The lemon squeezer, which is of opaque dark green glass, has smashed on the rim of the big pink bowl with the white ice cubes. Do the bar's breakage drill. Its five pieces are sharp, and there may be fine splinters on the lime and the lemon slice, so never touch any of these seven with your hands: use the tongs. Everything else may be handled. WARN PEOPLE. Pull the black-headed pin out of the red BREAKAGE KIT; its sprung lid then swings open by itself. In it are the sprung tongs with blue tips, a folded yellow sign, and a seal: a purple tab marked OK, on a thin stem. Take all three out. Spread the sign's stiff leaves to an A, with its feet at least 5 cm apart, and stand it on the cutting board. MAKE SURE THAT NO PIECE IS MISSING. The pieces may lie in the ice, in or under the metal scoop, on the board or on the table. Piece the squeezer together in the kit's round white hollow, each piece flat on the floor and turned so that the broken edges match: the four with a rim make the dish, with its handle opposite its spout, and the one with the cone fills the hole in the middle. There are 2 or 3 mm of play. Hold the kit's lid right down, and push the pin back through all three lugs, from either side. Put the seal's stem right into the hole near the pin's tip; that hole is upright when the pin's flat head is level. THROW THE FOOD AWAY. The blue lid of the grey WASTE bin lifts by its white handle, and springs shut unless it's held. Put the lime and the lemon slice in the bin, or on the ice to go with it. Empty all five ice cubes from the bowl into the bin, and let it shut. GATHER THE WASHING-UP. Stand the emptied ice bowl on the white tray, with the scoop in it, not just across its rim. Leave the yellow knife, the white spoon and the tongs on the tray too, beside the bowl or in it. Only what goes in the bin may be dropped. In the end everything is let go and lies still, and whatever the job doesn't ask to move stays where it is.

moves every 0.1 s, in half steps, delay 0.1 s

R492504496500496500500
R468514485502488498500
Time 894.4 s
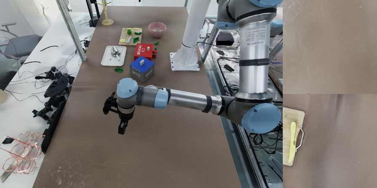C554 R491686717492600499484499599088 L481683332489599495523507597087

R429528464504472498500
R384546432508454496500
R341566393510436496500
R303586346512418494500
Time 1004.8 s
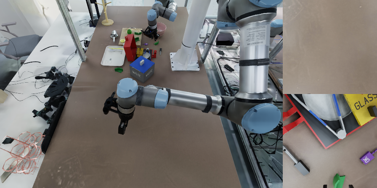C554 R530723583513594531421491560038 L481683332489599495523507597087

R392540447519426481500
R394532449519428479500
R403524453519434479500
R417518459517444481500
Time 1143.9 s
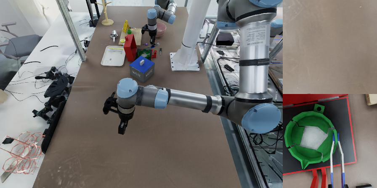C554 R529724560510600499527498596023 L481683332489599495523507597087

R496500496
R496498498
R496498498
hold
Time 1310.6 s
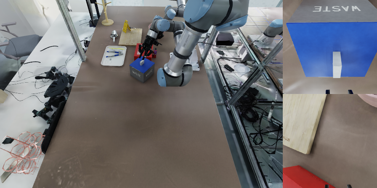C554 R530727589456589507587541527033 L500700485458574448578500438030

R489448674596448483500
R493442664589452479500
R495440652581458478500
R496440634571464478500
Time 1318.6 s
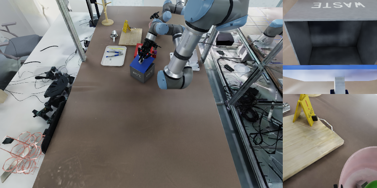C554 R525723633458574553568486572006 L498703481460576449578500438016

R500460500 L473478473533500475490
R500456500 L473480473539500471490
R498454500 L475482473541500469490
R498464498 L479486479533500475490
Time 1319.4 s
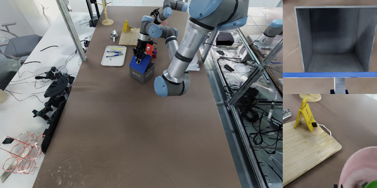C554 R526715633458574553568486572006 L493700475478593472578499438015

R498470500 L482496485527500479490
R500472500 L484496484525502481490
R500474498 L484496486523502483490
R500476498 L486498486522500483490
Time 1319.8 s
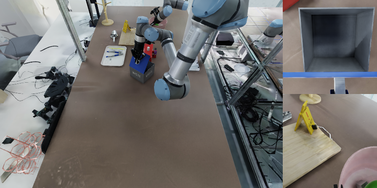C554 R526712633458574553568486572006 L491699473487598483578500438015

R498478498 L486498488520500485490
R498480500 L486500488518500485490
R498482500 L488500490516500488490
R498482500 L488500490514500490490
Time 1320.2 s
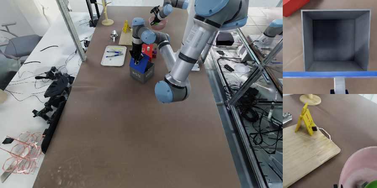C554 R526709633458574553568486572006 L490699472493599491578500438015

R498484500 L488500490514500490490
R500486500 L490500492512500492490
R500486500 L490500492510500494490
R500488500 L492500494508500494490
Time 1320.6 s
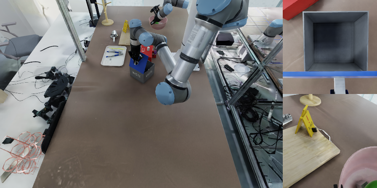C554 R526708633458574553568486572006 L489699471498600497578500438015

R498488498 L492500494508500496490
R498488498 L492500496506500496490
R498490498 L492500496506500496490
R498490500 L492500496506500496490
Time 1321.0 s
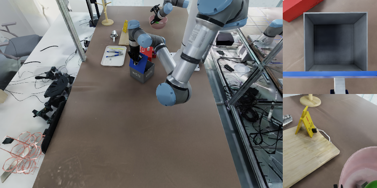C554 R526706633458574553568486572006 L489699470500600500578500438015

R498490500 L492500496506500496490
R498488500 L492500494506500496490
R500488500 L492502494506500496490
R500488500 L492502494506500496490
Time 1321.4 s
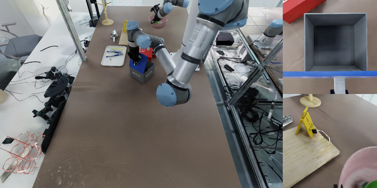C554 R525706633458574553568486572006 L488699470502600502578500438015

R500488498 L492502494506500496490
R500492498 L494500496
R498494498 L494500496
R498496500 L494500498
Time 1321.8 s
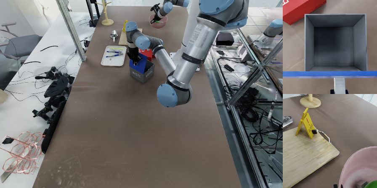C554 R526704633458574553568486572006 L488699469504600505578500438015

R498496500 L494500498
L494500498
L496500498
L496500498
L496500498
L496500498
L496500500
L496500500
hold
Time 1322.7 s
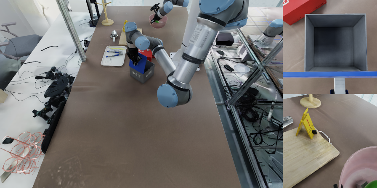C554 R525704633458574553568486572006 L487699469505600505578500438015

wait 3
L496502496508500494490
L492502492514500490490
L490504486520500483490
L487506482523500481490
L490504486520500483490
L490506484520500483490
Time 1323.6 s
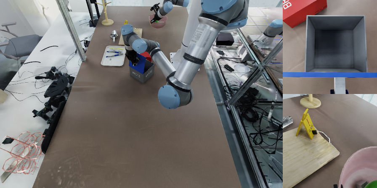C554 R525704633458574553568486572006 L486700468510599512578500438015

L490506484518500485490
L492506486518500485490
L492506486518500485490
L492506486518500487490
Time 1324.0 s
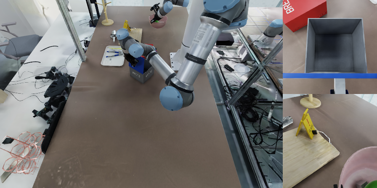C554 R525704633458574553568486572006 L485701466516597520578500438015

L492506488516500488490
L492506488516500488490
L494504492512500492490
L494504492510500492490
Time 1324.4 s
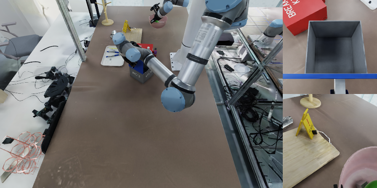C554 R525704633458574553568486572006 L484701465521594526578500438015

L496504494510500494490
L496504494508500494490
L496504494508500494490
L496504494508500494490
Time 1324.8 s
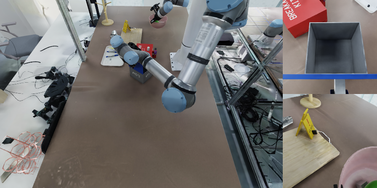C554 R525704633458574553568486572006 L483702464524592530578500438015

L496504494508500494490
L496504494508500494490
L496504494508500494490
L496504494508500494490
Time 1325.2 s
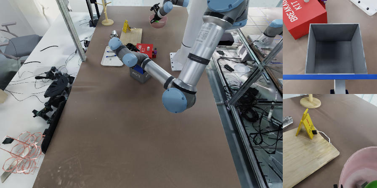C554 R525704633458574553568486572006 L483702463527590533578500438015

L496504494508500494490
L496504494508500494490
L496504494508500494490
L496504494508500494490
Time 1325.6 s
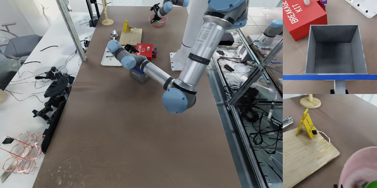C554 R525704633458574553568486572006 L482703463529589536578500437015

L496504496506500494490
L498504496
hold
hold
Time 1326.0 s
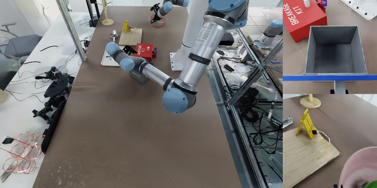C554 R525704633458574553568486572006 L482703462531587538578500438015

hold
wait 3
R500504484498498498495
R500516438488498492495
R498528366473494483495
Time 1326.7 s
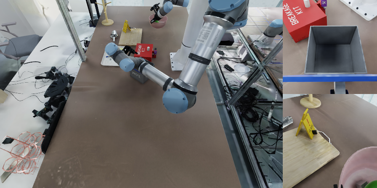C554 R525704632458574553568486572006 L482703462532587539578499438015

R495532278455488471495
R490518188439478464495
R490508232447480470495
R486476172437470468495
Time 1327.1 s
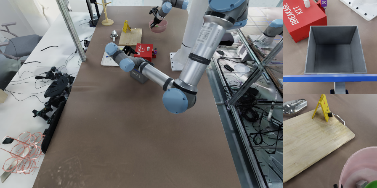C554 R525708610465585539564491577006 L482703462532587539578499438015

R488472254453476477495
R487434192441464476495
R489440264453472483495
R489394200441460482495
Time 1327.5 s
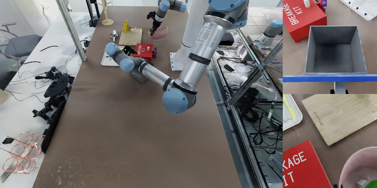C554 R524705576472595515554503584006 L482703462532587539578499438015

R491410270454468487495
R493362218444456488495
R495386286458464491495
R498344252448456494495
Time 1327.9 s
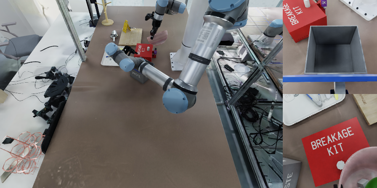C554 R523694544478597490542519589006 L482703462532587539578499438015

R500374316462466495495
R504344298456460497495
R508338310456460499495
R507354338462464501495
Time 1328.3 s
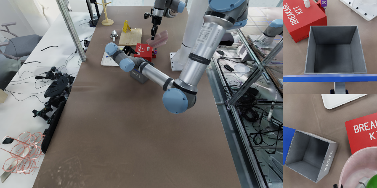C554 R523678519484594469528534590006 L482703462532587539578499438015

R506390384472474503495
R504428430482484503495
R501460462490492502495
R499478482496496500495
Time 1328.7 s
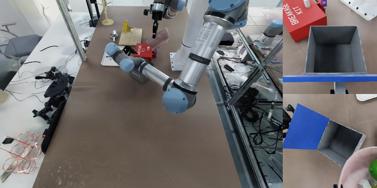C554 R524664503488589456517545587006 L482703462532587539578499438015

R500488490
R498492494
R498494496
R498496498
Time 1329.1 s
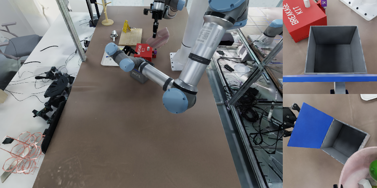C554 R524662501488588455516547587006 L482703462532587539578499438015

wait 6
R500502492498498500495
R499508468494494502495
R496514434488488502495
R495522396480482503495
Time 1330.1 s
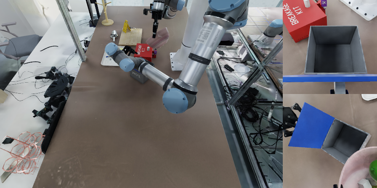C554 R524662500489588454515547587006 L482703462532587539578499438015

R496530362474474505495
R497538338470470505495
R499544328466466507495
R503546330464464507495
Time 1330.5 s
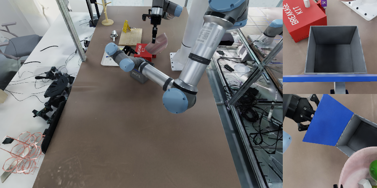C554 R522665485492583445506555583006 L482703462532587539578499438015

R505546342464464507495
R510544362468468507495
R511538388472472507495
R511528418478478507495
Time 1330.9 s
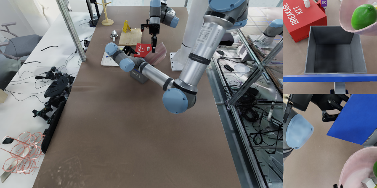C554 R522671466498574433493567574006 L482703462532587539578499438015

R508518448486486504495
R507510470492492502495
R506506484496496500495
R506504492
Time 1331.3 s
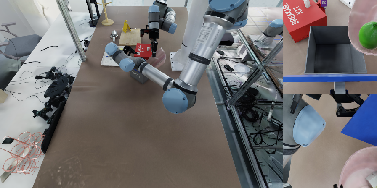C554 R523673459501570428487571569005 L482703462532587539578499438015

R506502496
R506500496
R506500498
R506500498
R506500498
R506500498
R504500498
R504500498
hold
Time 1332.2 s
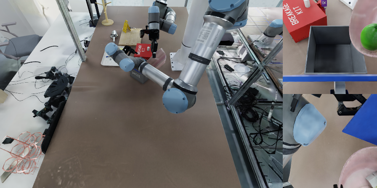C554 R523674458502569428486572568005 L482703462532587539578499438015

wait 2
R490498504496504496495
R478496509492508492495
R470494513488510488495
R459496519486512486495
R455498521486514484495
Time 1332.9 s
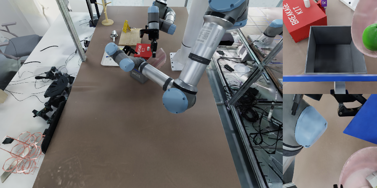C554 R522673458502567426490574566005 L482703462532587539578499438015

R453496521485516482495
R459498519488514484495
R459498521488514484495
R459500525486514484495
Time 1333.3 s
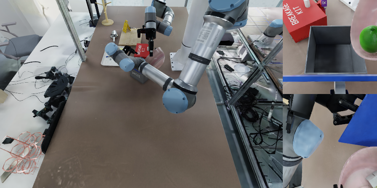C554 R517672460502562421499579562005 L482703462532587539578499438015

R455500527486514484495
R461500525488512486495
R461500527486512486495
R459500527486514486495
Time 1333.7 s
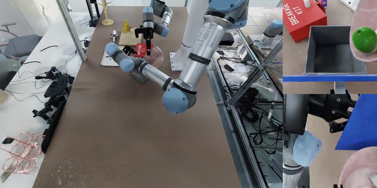C554 R513671462502557418507582557005 L482703462532587539578499438015

R459500529484514486495
R457500531484514486495
R457500535484516486495
R465500529486512488495
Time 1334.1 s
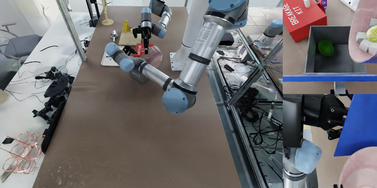C554 R509671465500551414515585550005 L482703462532587539578499438015

R465500531486512488495
R463500531486512488495
R471500527490510490495
R469500529488512490495
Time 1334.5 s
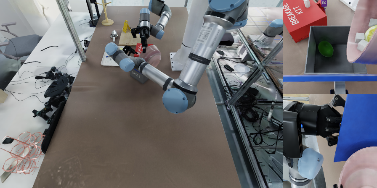C554 R505670468499545411522587544005 L482703462532587539578499438015

R467500531486514488495
R473502527488510492495
R471502531488512490495
R469502533486512490495
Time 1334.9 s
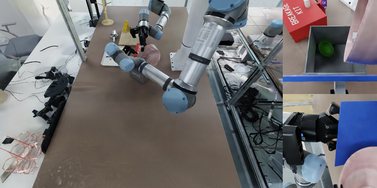C554 R502670471496540409527588538005 L482703462532587539578499438015

R475502529488510492495
R473502533486512492495
R471502535486512490495
R475502529488510492495
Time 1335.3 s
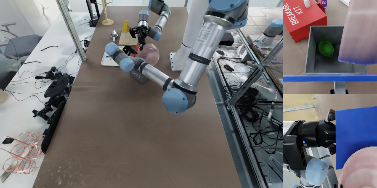C554 R500670474494535407532589532005 L482703462532587539578499438015

R473502533488512492495
R473504537486512490495
R471504541484514490495
R471506545482514489495
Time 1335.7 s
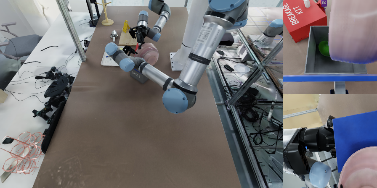C554 R497670477491530405537590525005 L482703462532587539578499438015

R475504537486512492495
R477506539484512492495
R477506539484512492495
R479506533486510494495
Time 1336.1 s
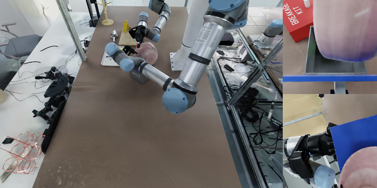C554 R495670481487524404541590516005 L482703462532587539578499438015

R481506535486512492495
R483506533486510492495
R485506532488510492495
R487508532488510494495
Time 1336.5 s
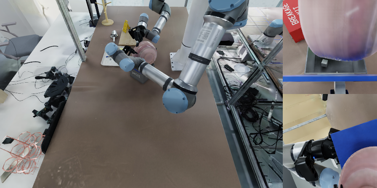C554 R492670485483518403544589509005 L482703462532587539578499438015

R489508530488510494495
R489508530488510494495
R491508528490508494495
R493506522492506496495
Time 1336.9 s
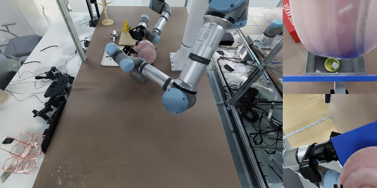C554 R491670488480513403546589502005 L482703462532587539578499438015

R493506520494506496495
R495506518494506498495
R495506518494506498495
R495506518494506498495
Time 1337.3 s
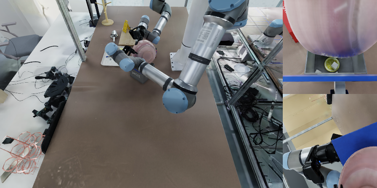C554 R490670490478510403548588498005 L482703462532587539578499438015

R494506516494504498495
R494506516494504496495
R494506516496504496495
R496506512
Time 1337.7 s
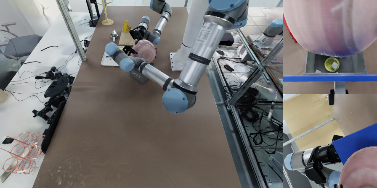C554 R490670492476507403548587495005 L482703462532587539578499438015

R496506512498504498495
R496504510
R496504510496504500495
R496502512
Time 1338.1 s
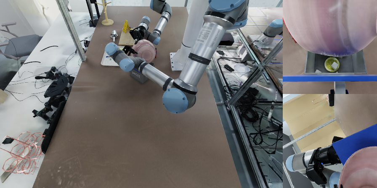C554 R489671493475506403549587493005 L482703462532587539578499438015

R496502512496502498495
R496506512496502498495
R496506512
R496506512496504498495
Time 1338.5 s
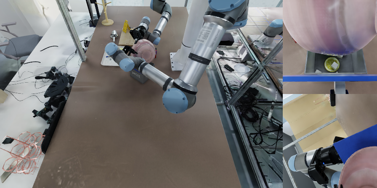C554 R489670494474505404549586491005 L482703462532587539578499438015

R496506512
R496506512
R496504510498504498495
R496504508
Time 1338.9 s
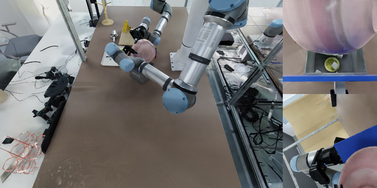C554 R489671495473503404550586489005 L482703462532587539578499438015

R498504506
R498502506
R498502504
R500502504
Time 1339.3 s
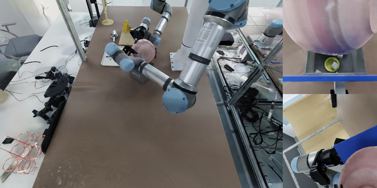C554 R489671496472503404550586488005 L482703462532587539578499438015

R500502504
R500502504
R500502504
R500502504
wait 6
R496498498502500502495
R486494500506502506495
R472488505514506514495
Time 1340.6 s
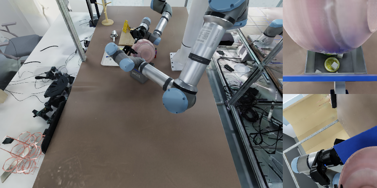C554 R489671496472503404550586488005 L482703462532587539578499438015

R454478511525510523495
R439470522537514533495
R425462532547516541495
R417456547557518544495
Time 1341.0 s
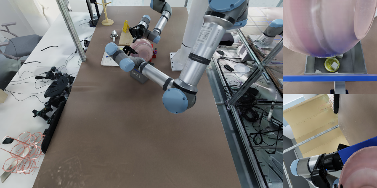C554 R485669497468509406543590495005 L482703462532587539578499438015

R414450563564518548495
R416446579570518550495
R421444592574516550495
R429442604573512546495
